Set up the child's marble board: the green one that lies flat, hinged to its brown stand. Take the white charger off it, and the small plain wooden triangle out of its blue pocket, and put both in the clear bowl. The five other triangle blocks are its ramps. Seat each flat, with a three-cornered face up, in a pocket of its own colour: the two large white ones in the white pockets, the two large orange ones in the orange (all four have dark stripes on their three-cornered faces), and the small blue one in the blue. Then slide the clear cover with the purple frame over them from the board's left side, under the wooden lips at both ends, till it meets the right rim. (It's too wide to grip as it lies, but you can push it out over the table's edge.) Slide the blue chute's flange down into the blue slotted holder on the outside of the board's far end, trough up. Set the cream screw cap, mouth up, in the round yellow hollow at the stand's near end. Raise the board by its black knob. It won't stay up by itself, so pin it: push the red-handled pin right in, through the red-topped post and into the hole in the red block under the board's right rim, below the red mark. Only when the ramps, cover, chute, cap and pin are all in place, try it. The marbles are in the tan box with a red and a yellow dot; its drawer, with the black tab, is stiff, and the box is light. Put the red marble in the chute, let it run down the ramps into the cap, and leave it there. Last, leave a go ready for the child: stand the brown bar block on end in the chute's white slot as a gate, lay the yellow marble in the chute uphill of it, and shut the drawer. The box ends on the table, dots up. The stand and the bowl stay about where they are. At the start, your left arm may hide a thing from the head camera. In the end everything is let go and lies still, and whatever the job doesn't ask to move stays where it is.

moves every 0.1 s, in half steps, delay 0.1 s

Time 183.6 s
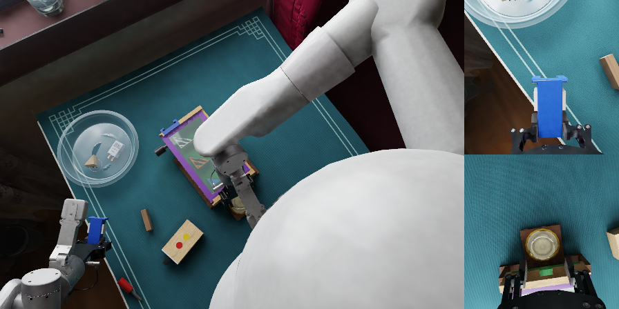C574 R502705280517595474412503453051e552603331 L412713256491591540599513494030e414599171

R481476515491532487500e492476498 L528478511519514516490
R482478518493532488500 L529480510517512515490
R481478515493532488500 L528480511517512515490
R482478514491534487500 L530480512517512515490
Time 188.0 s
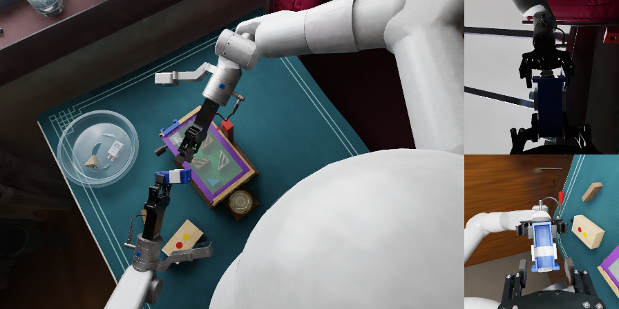C574 R470676297452534419517594529051e565608333 L459680291523467591518594530030e431648174

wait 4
R494506484499498502500
R489510472
R491508473499496502500
R490504480
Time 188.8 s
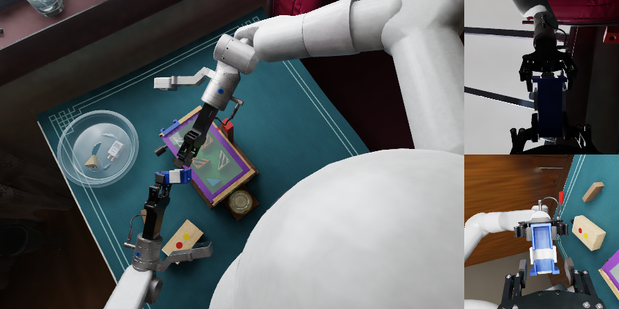C574 R469677295453533418517594529051e564609333 L459680291523467591518594530030e431648174

R486506482
R489506481
R491504482
R492502485
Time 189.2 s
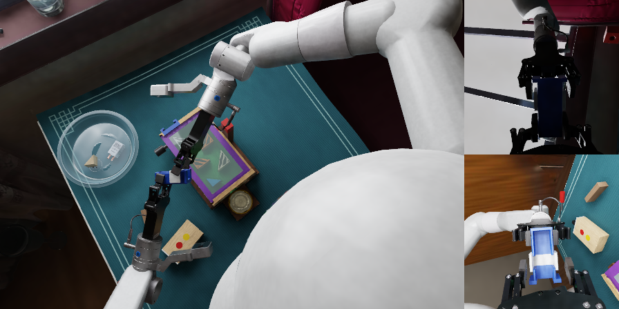C574 R468679291453533418516594529051e562610333 L459680291523467591518594530030e431648174

R491502487
R492502485
R493502488
R495500493499500502476
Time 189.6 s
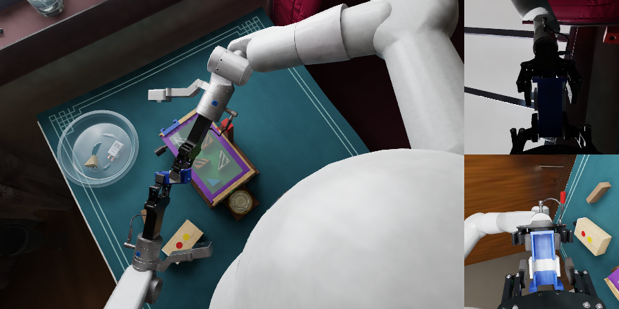C574 R466680289453533418516594529051e561610333 L459680291523467591518594530030e431648174

R497498496501500503476
R496498498502500501485
R498500499500500500490
R498500499500500500490
